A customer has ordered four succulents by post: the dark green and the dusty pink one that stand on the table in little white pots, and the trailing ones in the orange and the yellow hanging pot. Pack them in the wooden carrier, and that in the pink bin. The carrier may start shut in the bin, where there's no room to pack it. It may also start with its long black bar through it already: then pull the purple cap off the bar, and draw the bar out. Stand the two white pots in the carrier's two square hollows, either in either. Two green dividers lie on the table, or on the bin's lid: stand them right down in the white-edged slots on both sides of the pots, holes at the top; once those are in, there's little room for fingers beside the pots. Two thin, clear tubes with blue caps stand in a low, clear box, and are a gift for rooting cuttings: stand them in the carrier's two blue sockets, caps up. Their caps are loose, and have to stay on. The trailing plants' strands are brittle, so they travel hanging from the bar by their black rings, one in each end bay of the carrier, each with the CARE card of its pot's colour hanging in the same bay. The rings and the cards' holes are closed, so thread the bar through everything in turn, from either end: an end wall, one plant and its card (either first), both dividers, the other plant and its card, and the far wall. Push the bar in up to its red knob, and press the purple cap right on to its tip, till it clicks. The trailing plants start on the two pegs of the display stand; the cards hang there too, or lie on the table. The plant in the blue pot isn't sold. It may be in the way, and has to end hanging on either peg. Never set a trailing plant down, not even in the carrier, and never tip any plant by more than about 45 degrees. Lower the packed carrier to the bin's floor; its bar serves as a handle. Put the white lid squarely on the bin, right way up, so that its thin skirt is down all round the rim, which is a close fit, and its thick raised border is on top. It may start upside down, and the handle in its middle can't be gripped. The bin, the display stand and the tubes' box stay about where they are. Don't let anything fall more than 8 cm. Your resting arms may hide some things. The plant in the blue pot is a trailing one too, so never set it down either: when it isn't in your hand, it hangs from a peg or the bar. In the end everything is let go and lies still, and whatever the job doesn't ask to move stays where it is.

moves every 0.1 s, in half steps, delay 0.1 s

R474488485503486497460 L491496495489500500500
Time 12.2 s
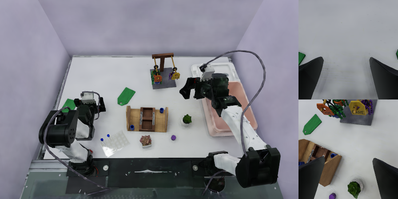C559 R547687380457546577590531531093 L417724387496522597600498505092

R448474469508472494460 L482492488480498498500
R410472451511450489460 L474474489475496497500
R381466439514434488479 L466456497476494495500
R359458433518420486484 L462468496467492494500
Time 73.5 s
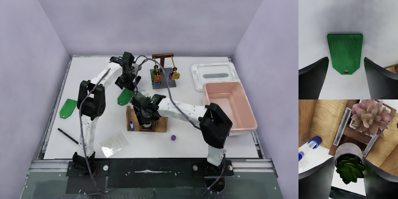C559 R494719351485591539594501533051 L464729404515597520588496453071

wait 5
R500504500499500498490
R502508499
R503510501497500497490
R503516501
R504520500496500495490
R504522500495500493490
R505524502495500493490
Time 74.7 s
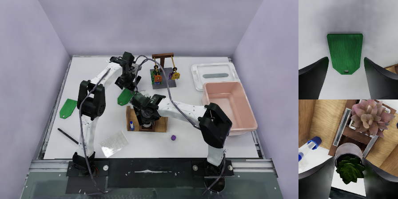C559 R494719351486591539594500533051 L464729404515597520588496453071

R507526501495500493490
R505520502496500495490
R505522502496500495490
R503526503496500495490
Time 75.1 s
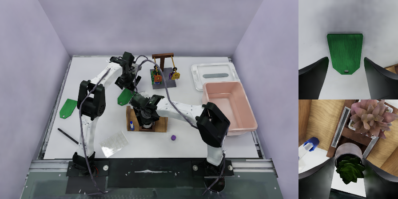C559 R495721351488592538594499533051 L464729404515597520588496453071

R503524503496500495490
R501526502
R502526504
R500524504
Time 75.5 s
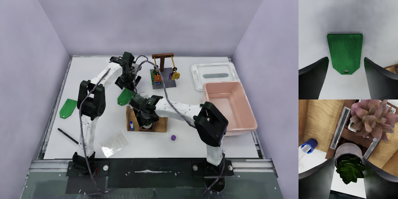C559 R494724351489592537594498533051 L464729404515597520588496453071

R502522504
R504518500
R504516498
R504516498
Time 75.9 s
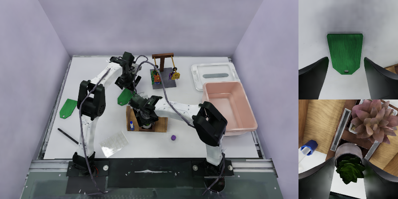C559 R494724352489592537594498533051 L464729404515597520588496453071

R504516498
R504516498
R502514499
R502508499
hold
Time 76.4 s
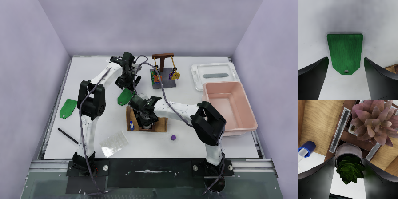C559 R494727352490592537594497533051 L464729404515597520588496453071

R502496499
R502498499498500501522
R502496499500500500522
R502496499500500500521
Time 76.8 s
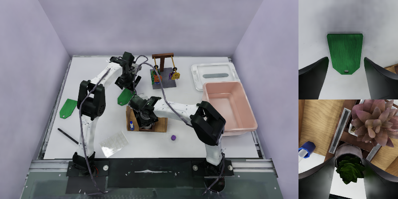C559 R494727352490592537594498533069 L464729404515597520588496453071

R504498498
R504498498
R504498498
R502498499
R502496499
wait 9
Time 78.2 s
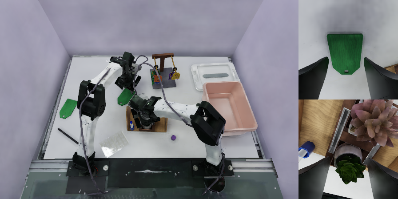C559 R494727351490593537594497533071 L464729404515597520588496453071

hold
hold
R502464499 L506456526523502488517
R503430497502500504500 L514412550544504475517
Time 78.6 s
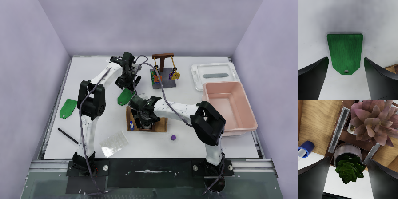C559 R495727351491593536594497533071 L464729404515597520588496453076

R501416497 L514382559568506465512
R494410502502500506500 L512350564586506456500
R502424504 L505358554589506454500
R510442502497502499500 L506380545587504455500
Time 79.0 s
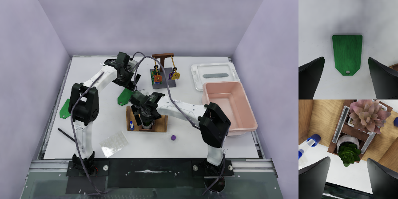C559 R495714351488592538595499533071 L463718407527586543588496452087

R526444506496506495500 L507420532580506458500
R535436511496508495500 L505448517573506463500
R547416519498512496500 L503462507568506465500
R558402524499516498500 L501460502566504466500
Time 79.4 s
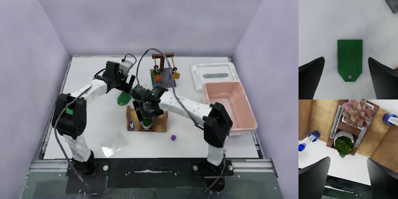C559 R499706353492593537596497528071 L462719404538568562587497451087

R557400528499518498500 L503460501560504468500
R555404529499518498500 L504460498555504471500
R536436528499514498500 L505464502546504476500
R522466526497510497500 L504468500541504479500
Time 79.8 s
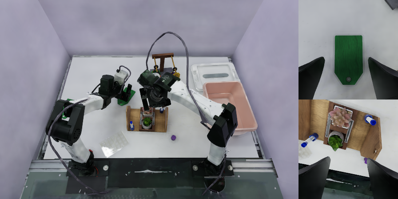C559 R507690359493592539598499519071 L460724400544554572586496450087

R508494514496504495500 L504474500534504482500
R499506509496502495500 L503482501528502484500
R493516505495500493500 L503484501526502485500
R490518506496500495500 L500486500522502486500
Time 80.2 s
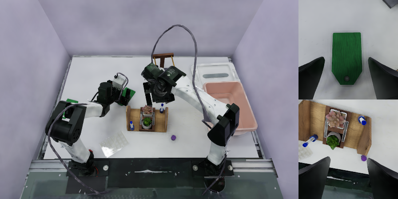C559 R509687360494592539599499517071 L460725398546547575586497449087

R489518509 L499490498521502487500
R489516509 L499492498520500490500
R490514506 L498494496518500490500
R492508506 L497500493516500491500
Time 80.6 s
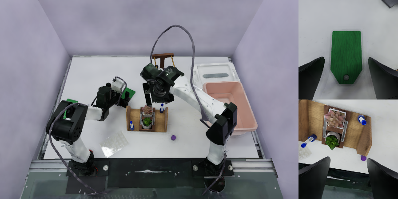C559 R508689360496593538599498517071 L459727397547542578586496450087

R494500502 L498496496512502493500
R494496502 L501488502512502493500
R496496502 L500480506512502493500
L502480506510502494500
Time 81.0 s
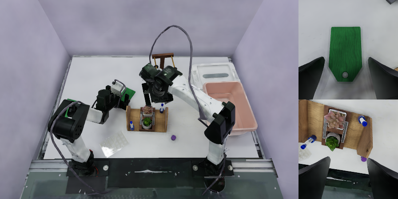C559 R508689361496593537599498517071 L459729395547540579586497450087

L502484504508502494500
L501486502508502494500
L501488502507502495500
L501492502506500498500
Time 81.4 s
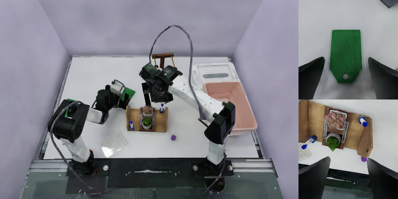C559 R508689361496593538599498517071 L459728396548537579586496449087

L503494501
hold
hold
hold
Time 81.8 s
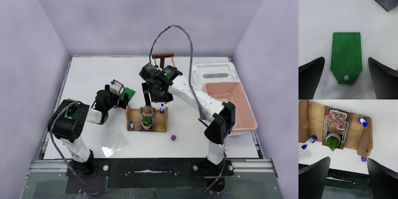C559 R508689361496593538599498517071 L459727396549535580586497449087

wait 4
L498502501
L496502502
L498502501
L499514498
L501524497
L501530497
L502520499
L504506505
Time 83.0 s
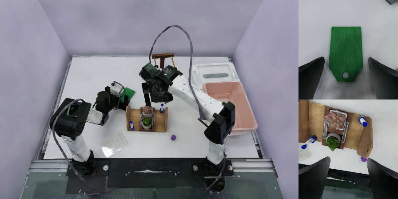C559 R508689361496593538599498517071 L459732395548538579586496450087

L505500507507502497500
L505504507507502497500
L504510505
L504508505
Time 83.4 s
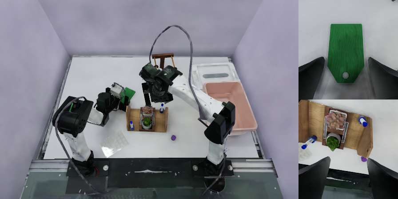C559 R508689361496593538599498517071 L459734395548538579586496450087

L504500505
hold
hold
hold
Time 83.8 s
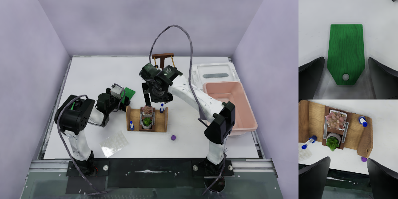C559 R508689361496593538599498517071 L459734396548536580586496450087

hold
L502500499500502500460
L502500499500502500460
L502500499500500500460
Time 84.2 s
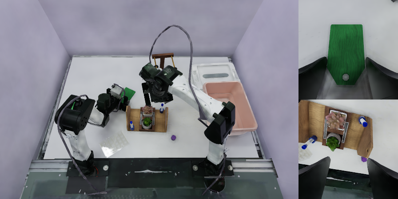C559 R508689361496593538599498517071 L459734396548535580586496450074

L500500500500500500460
L500500500500500500460
L502500499500502500460
hold
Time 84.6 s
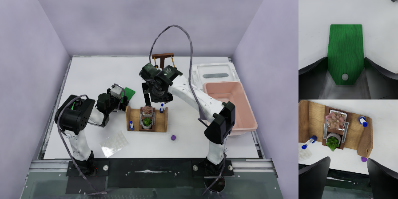C559 R508689361496592538599498517071 L459734396548535580586496450072

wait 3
R516496480501498502500 L501482502
R530492462504498505500 L501464502498500501490
R559494434503498503500 L502448504
R579482415503498503500 L503434507500500500490
R570478428504498505500 L501428513
R554486443 L501432513
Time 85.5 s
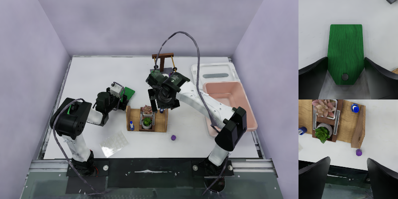C559 R517691353497593537598497517071 L459730395548537580586496450072

R530498468 L499436509
R516506482 L500432506
R507502491 L500426506
R505500491 L500422506
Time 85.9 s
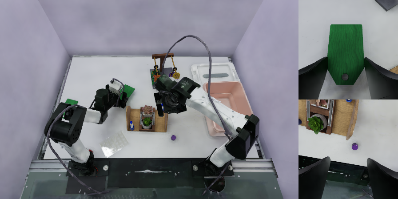C559 R521690348496593538598498517071 L459723395548537579586496450072

R505500491 L500420504502500499490
R505500491 L499420503498500501490
R505498491 L497412497496500502490
R504494494 L495404493494500502490
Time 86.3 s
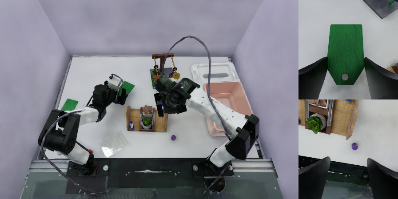C559 R522690348496593537598497517071 L459714395548538579586496450072

R500494496 L498392484485492495490
L500386478475484491490
L503394475457470479490
L501410471443458472490
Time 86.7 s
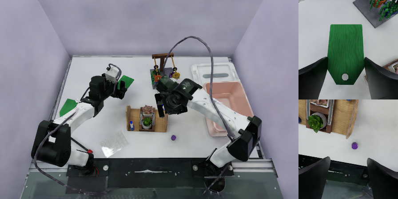C559 R522689347495592538598498518071 L460699395548539579587491452072

L504444468427446465490
L502470464418440460490
L503490466414436460490
L501502467411436459490
